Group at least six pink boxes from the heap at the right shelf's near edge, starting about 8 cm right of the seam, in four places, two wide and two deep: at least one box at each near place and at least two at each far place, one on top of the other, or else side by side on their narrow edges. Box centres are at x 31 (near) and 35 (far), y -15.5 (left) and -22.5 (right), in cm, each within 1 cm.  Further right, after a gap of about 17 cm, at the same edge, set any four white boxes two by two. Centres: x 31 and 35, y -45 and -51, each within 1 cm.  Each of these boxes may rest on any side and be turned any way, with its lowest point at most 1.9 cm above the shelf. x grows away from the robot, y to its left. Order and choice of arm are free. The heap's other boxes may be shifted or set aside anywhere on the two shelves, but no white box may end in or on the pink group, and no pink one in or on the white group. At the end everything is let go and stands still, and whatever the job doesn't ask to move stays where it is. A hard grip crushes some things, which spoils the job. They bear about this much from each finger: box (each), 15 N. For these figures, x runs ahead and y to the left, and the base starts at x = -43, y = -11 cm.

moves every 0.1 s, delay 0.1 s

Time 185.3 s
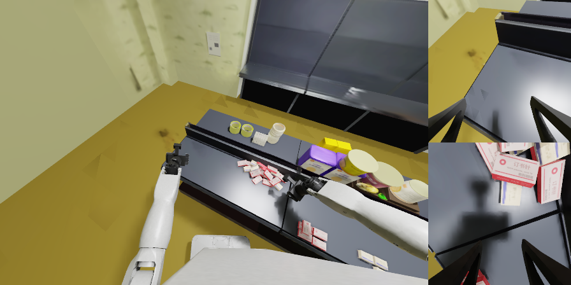C554 R613717314491599513576499565054e654600226 L439695368494561579599514497089e447650217 E500553

R490502520e493504517
R493503518
R496506516
R497509510
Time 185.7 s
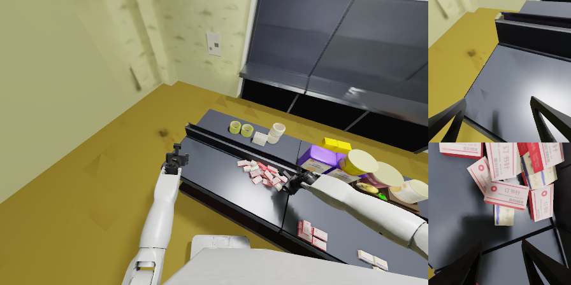C554 R610719322490599514578499563054e651604232 L439695368494561579599514497089e447650217 E500553

R494510505
R495509503
R497508503
R498506502
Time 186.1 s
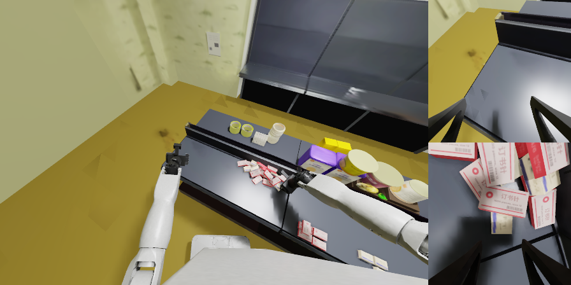C554 R609723324490599514578499563054e648607234 L439695368494561579599514497089e447650217 E500553

R498506502e499498508
R498506502e499497509
R499503505
R501499508
